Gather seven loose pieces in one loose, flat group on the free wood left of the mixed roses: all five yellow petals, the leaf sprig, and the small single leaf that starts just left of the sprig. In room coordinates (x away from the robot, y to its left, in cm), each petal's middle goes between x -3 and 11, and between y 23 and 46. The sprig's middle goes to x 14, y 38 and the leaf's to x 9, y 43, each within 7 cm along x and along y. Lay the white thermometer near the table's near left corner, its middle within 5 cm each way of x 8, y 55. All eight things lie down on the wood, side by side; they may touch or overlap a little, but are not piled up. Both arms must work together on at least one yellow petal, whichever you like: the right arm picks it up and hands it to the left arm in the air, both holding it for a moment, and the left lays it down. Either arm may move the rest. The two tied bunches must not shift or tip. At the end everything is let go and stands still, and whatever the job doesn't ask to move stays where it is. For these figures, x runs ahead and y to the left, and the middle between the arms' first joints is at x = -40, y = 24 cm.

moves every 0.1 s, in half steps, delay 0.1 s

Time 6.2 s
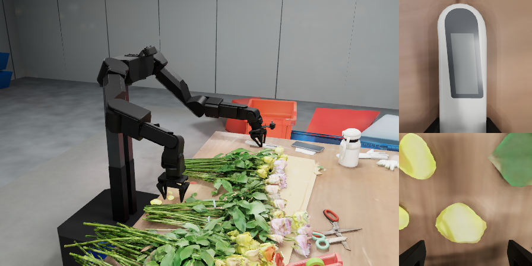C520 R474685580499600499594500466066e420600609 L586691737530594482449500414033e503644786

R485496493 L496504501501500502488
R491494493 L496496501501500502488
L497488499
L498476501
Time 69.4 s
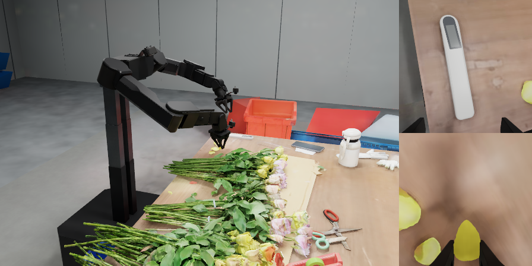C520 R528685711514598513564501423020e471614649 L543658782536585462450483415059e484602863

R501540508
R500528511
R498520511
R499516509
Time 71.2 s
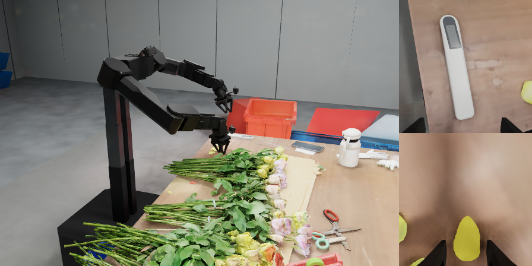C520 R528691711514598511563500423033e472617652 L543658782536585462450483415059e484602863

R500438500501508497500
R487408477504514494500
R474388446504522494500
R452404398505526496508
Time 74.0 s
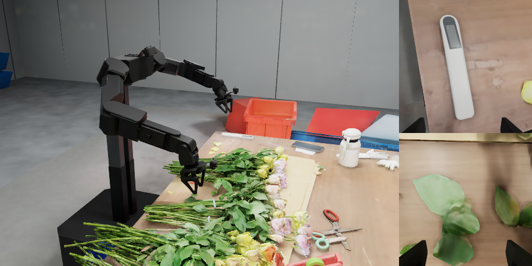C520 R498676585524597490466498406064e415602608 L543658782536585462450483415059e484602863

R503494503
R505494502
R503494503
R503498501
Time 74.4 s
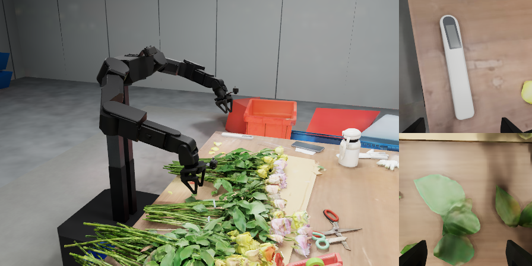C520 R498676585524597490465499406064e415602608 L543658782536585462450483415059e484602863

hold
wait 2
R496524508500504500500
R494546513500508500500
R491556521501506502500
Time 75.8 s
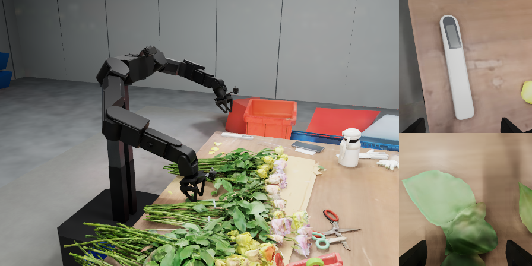C520 R498689588525596490461500408064e417608610 L543658782536585462450483415059e484602863

R494520496
R496516495
R494510496
R494508496
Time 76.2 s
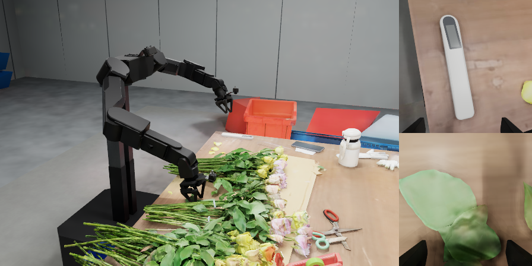C520 R498691588525596490461500408064e418609610 L543658782536585462450483415059e484602863

R494506496
R496506495
R496504495
R497504497
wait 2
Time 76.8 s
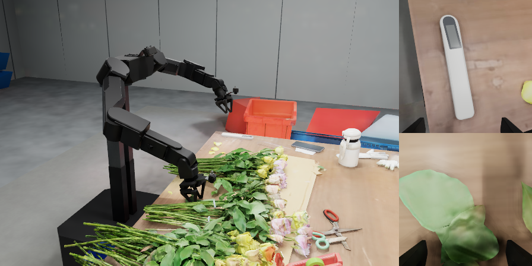C520 R497691587525596490461500408064e418609610 L543658782536585462450483415059e484602863

R498506501501500502495
R498510501501500502495
R497508499498500501495
R498504501500500500495
R498504501501498502495
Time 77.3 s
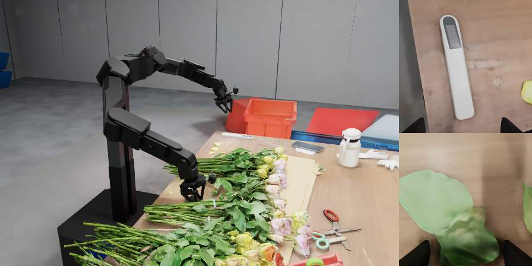C520 R498692587525596490461500408058e419610610 L543658782536585462450483415059e484602863

R496504501501500502495
R497502499500500500495
R499502503500500500495
R498502501501500502495
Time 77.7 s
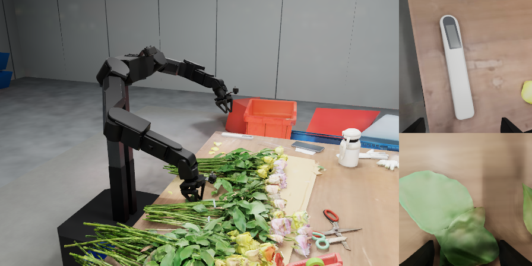C520 R498692587525596490461500408051e419610610 L543658782536585462450483415059e484602863

R497500503501500502495
R498494501500500500495
R499488503500498500495
R498476501
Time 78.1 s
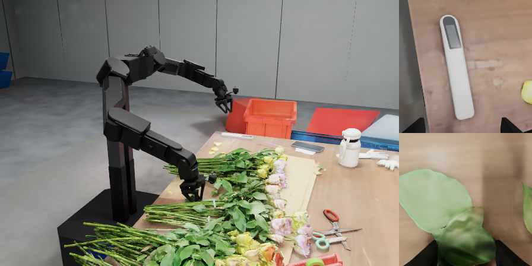C520 R498692587525596490461500408046e419610610 L543658782536585462450483415059e484602863

R499466498
R504438500
R504410492
R505420483497500492500
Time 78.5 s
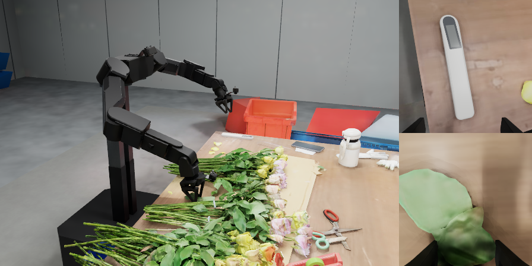C520 R497689590521597491461500408045e418609610 L543658782536585462450483415059e484602863

R505452485497500492500
R502480495
R501482497
R501482497
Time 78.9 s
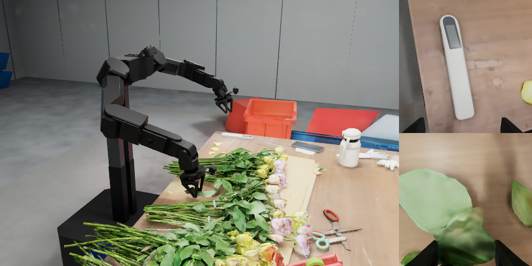C520 R497683588523597490461500408045e416605609 L543658782536585462450483415059e484602863

R501484497
R499486492
R497488491
R500490494
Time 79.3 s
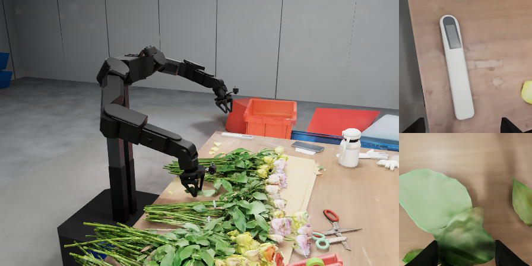C520 R497682588523597490462500408045e416605609 L543658782536585462450483415059e484602863

R504492499
R505494502
R504496500
R504496500
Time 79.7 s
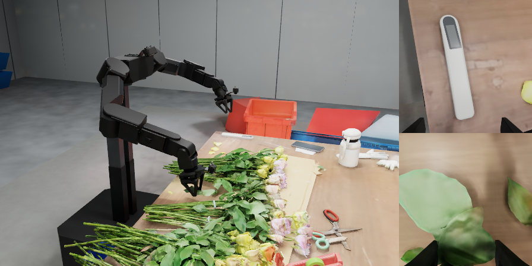C520 R497681588524597490462500408045e415605608 L543658782536585462450483415059e484602863

R502500499
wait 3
R497492527500496500500
R496484553500492500500
R491470603500482500500
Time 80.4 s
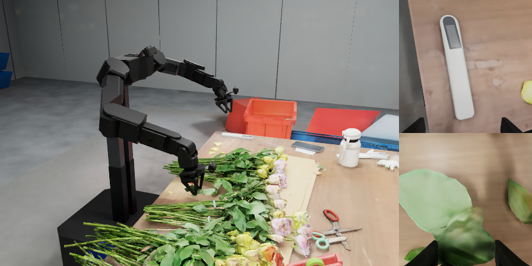C520 R497681588524597489461499408045e415605608 L543658782536585462450483415059e484602863

R486464635501478502500
R488466658501472502500
R490472659500470500500
R497478659500472500500e514526508
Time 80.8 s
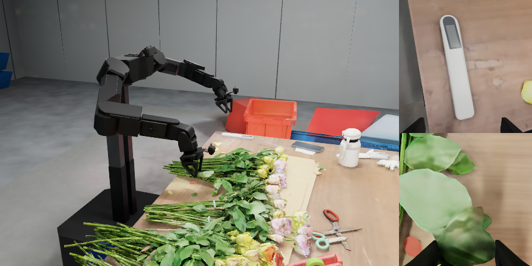C520 R497671612526596492470500405045e411603607 L543658782536585462450483415059e484602863

R503484659499472503500e535536515
R523498673505472502500
R542494678506468498500
R548496666503470497500
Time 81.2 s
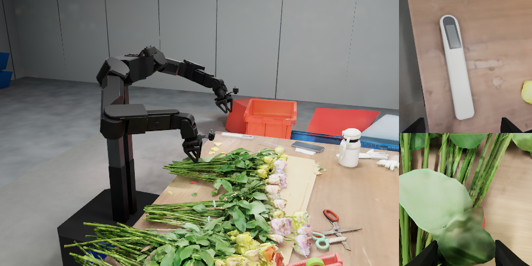C520 R497667635525597494481499402045e416607609 L543658782536585462450483415059e484602863

R547502657499474498500
R551506656500474500500
R552506658500472500500
R561510644498476501500
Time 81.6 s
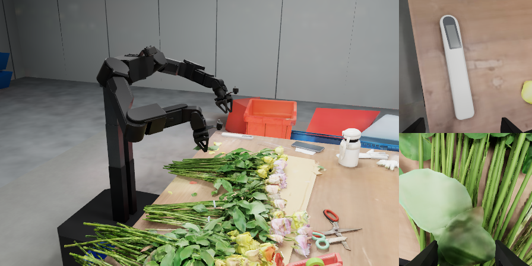C520 R508666667527596500498501400045e438613619 L543658782536585462450483415059e484602863

R569518635498478501500e617502585
R582526619498480501500e610498591
R588530610497480503500
R598538598496484501500
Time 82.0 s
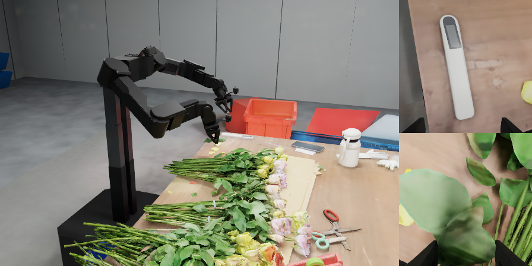C520 R522667694527596506515502401045e459615635 L543658782536585462450483415059e484602863

R604544596497484503500
R605546587495486504500
R611546581494488502500
R590562565495492504500
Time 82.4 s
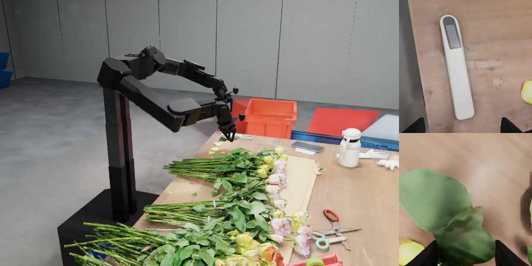C520 R539673712526596509528502404045e473615653 L543658782536585462450483415059e484602863

R570578545495496504500
R536580512495502504500
R511576494493506505500
R492566495496504506500
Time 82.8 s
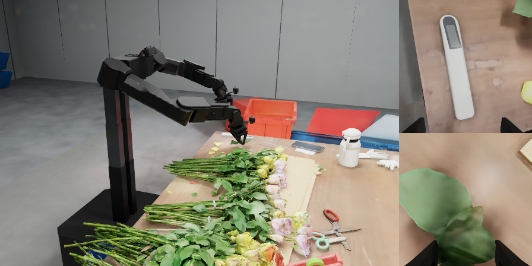C520 R555683723527596511534501406045e482615673 L543658782536585462450483415059e484602863

R490552502496500506500
R492530512
R493518511
R491516510
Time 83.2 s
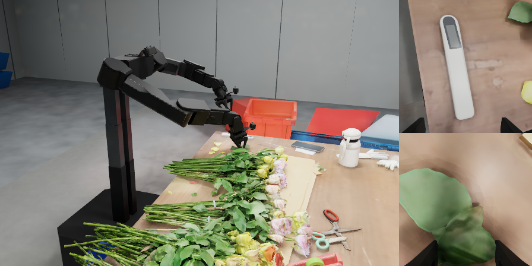C520 R555689721525596510532501405045e481617675 L543658782536585462450483415059e484602863

R491516510
R492516512
R493512511
R496506506
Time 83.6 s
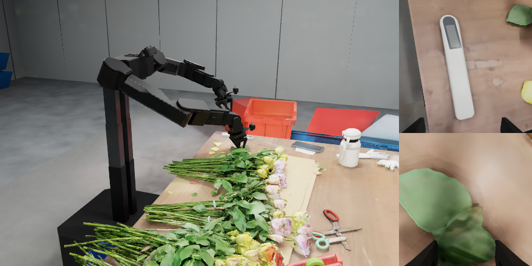C520 R554690722524597509533501406045e481618676 L543658782536585462450483415059e484602863

hold
hold
hold
R499500498500500500514
R499496498500500500514
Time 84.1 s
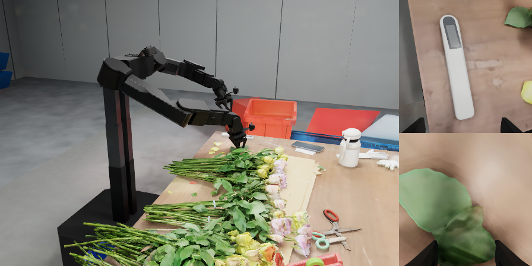C520 R554690723524597509533501406045e481618677 L543658782536585462450483415059e484602863

R499488498500500500510
R500480500
R503458501499496498500
R503440503499492498500
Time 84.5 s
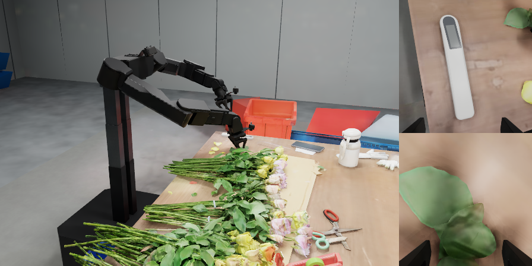C520 R553690723523597509533501406058e481617675 L543658782536585462450483415059e484602863

R486414473499486498500
R462404444497482499500
R431426412498480501500
R410448412498478501500
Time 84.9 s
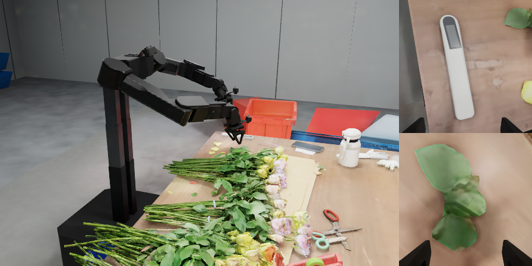C520 R547677718521598508542498409058e479613664 L543658782536585462450483415059e484602863

R395460417499476503495
R391464419499474503495
R400464409499474503494
R406464400497476503500
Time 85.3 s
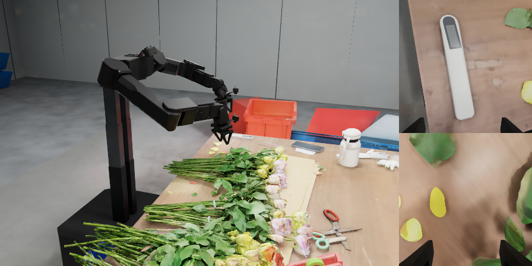C520 R528672700517598509556498417053e467609641 L543658782536585462450483415059e484602863

R416468388495480504500
R422472386495478504500
R433480377495480504495e414442423
R441482370497482503495e416442433
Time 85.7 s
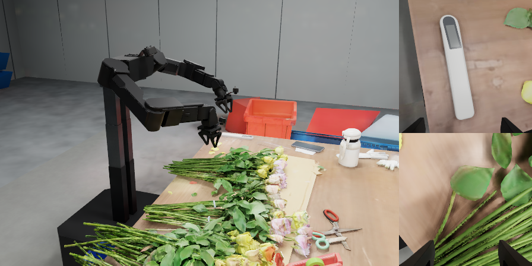C520 R512669680512599508570497428051e451603624 L543658782536585462450483415059e484602863

R449484363494484502495
R454488359495486504500
R461496353493488505500
R466496344490490502500
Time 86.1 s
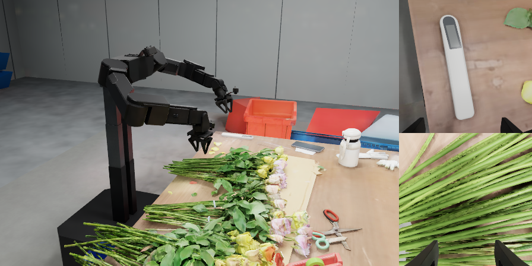C520 R501668657507599508582499443045e437595614 L543658782536585462450483415059e484602863

R472506344492490501500
R475516345492490503500
R484532348491492505500
R491540350492492503500e498522501
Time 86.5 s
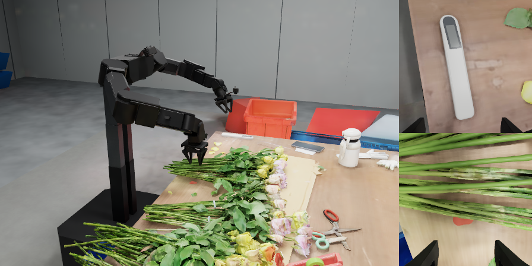C520 R495672635504600506589499455045e429591610 L543658782536585462450483415059e484602863

R499540370494496502500e511530507
R508540407501498502500
R520526444500494500500
R521516465501498497500
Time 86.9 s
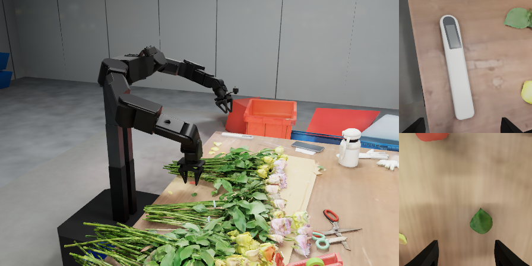C520 R491682607499600500594501465045e431595611 L543658782536585462450483415059e484602863

R511508479
R506500493
R508496504
R509496507
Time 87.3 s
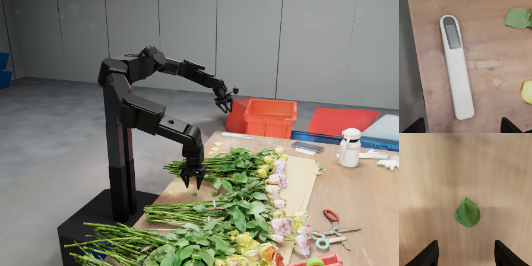C520 R492684603499600499594500465045e434596612 L543658782536585462450483415059e484602863

R508496505
R508496505
R506496504
R504496500
R503496503
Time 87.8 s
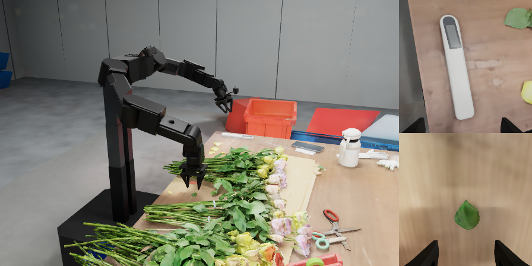C520 R493684603500600499594500466045e434596613 L543658782536585462450483415059e484602863

R503498501
R503498503
R502498499
hold
R503512501500498500500
R501524504500494500500
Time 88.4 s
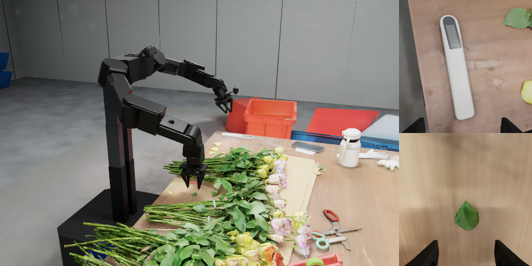C520 R493684604500600500594500465045e434596613 L543658782536585462450483415059e484602863

R499530503499494503500
R493532505500496504500
R489528500497496503500
R486526497
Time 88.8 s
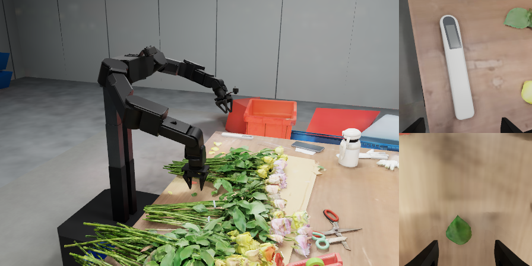C520 R496686605502600502595499468045e436597614 L543658782536585462450483415059e484602863

R486526497
R487526499
R489524498
R489522498
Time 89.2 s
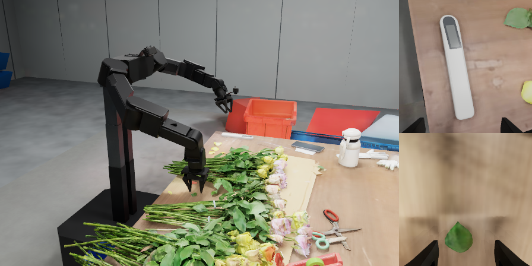C520 R495689605502600501595498469045e436599614 L543658782536585462450483415059e484602863

R488516496
R488514496
R488512496e507496502
R488512496
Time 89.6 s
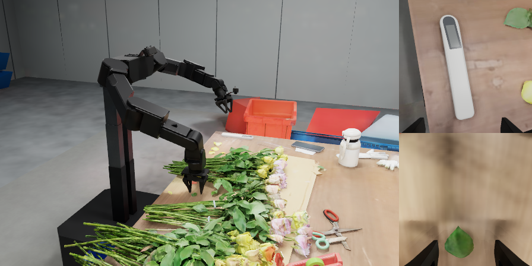C520 R495691605502600501595498469045e437599614 L543658782536585462450483415059e484602863

R490506497
R499500496
hold
hold
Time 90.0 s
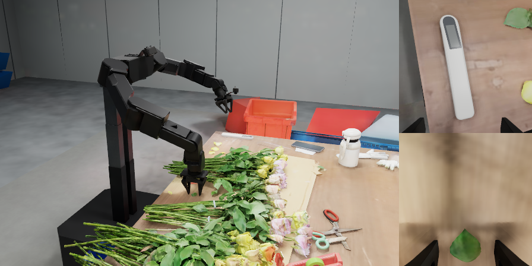C520 R494692605501600501595500469045e437599615 L543658782536585462450483415059e484602863

hold
hold
hold
hold
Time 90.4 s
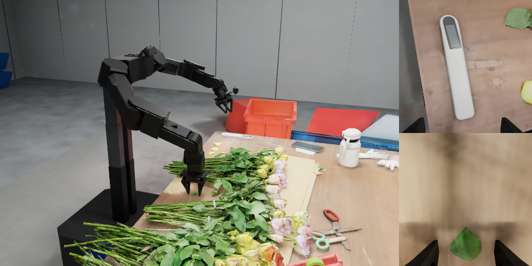C520 R494692605500600500595500469045e438599615 L543658782536585462450483415059e484602863

R499498498
R498496494
R498498494
R498502494
R495508493
R496512495
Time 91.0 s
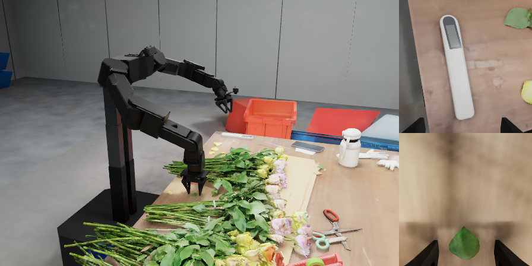C520 R494692605501600501595500469045e438599615 L543658782536585462450483415059e484602863

R496510500499500503495
R494508500499500503495
R494506500501500502495
R494506500501500502495
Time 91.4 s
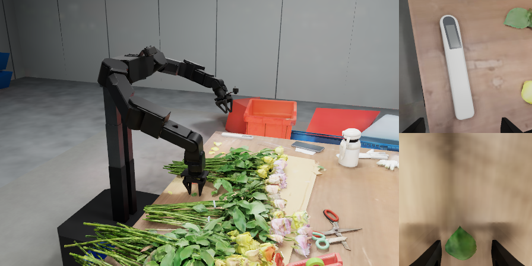C520 R495692604501600501595499469040e438599615 L543658782536585462450483415059e484602863

R494506500499500503495
R494506500499500503495
R494504502500500500495
R496504501500500500495
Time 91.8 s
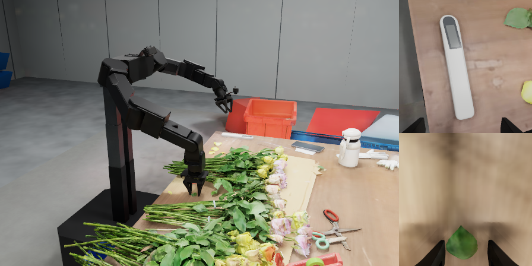C520 R494692604501600500595500469034e439599615 L543658782536585462450483415059e484602863

R494504502500500500495
R496504501502500499495
R496504501502500499495
R494502500500500500495
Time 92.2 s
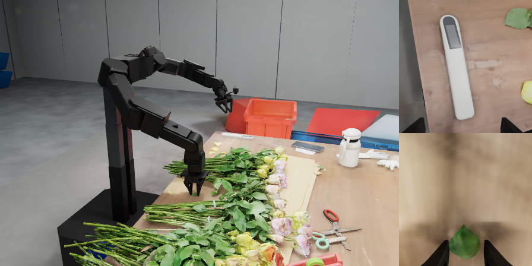C520 R494692604500600500595500469027e438599615 L543658782536585462450483415059e484602863

R496498500500500500495
R496492501500500500495
R497480503502500499495
R500470504502500499495
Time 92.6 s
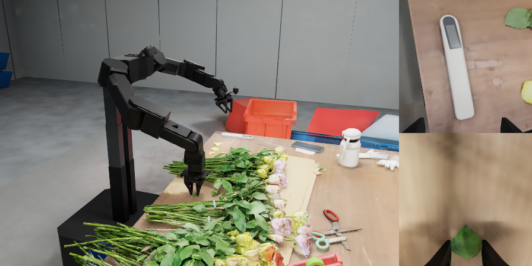C520 R494692604500600499595500469024e438598615 L543658782536585462450483415059e484602863

R500442500502500499508
R504416492
R513428489501502491500
R510460492501500491500
